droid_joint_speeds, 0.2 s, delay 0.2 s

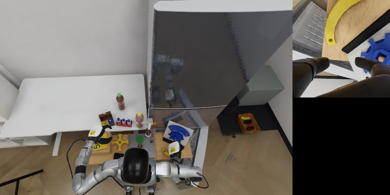R joints 1 -78 96 -31 -59 81 -17, 189 -292 23, 22 -39 -89, 94 34 8, 47, tips -19 93 191, -20 153 199, -18 100 111, -38 101 108, -57 105 101. L joints 43 56 20 -12 5 -25 -6, 261 217 145, 28 -70 -66, 96 13 27, 55, tips 10 87 195, 11 157 199, 12 102 112, 31 108 109, 50 113 101. Camera -126 -32 1278, 53 0 -85, 4 -100 2

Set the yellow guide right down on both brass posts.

[0.36, 0.33, -0.68, -0.08, 0.57, -0.12, -0.16, 0.48, 0.000, 0.000, 0.000, 0.000, 0.000, 0.000, 0.000, 0.000, 0.000, 0.000, 0.000, 0.000, 0.000, 0.000, 0.000, 0.00, 0.00, 0.00, 0.00, 0.00, 0.00, 0.00, 0.42, 0.000, 0.000, 0.000, 0.000, 0.000, 0.000, 0.000, 0.000, 0.000, 0.000, 0.000, 0.000, 0.000, 0.000, 0.000]
